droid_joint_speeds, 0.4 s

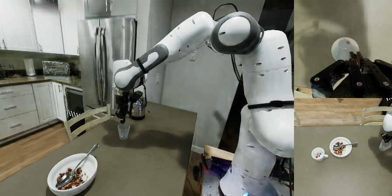R joints 5 19 -6 -110 1 128 -12, 612 -5 131, -4 -3 -100, -22 98 -2, 11. Camera 224 526 497, 40 -86 -31, -89 -44 8

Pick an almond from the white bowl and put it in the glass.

[-0.05, 0.11, 0.01, -0.05, 0.05, 0.17, -0.10, 1.00]
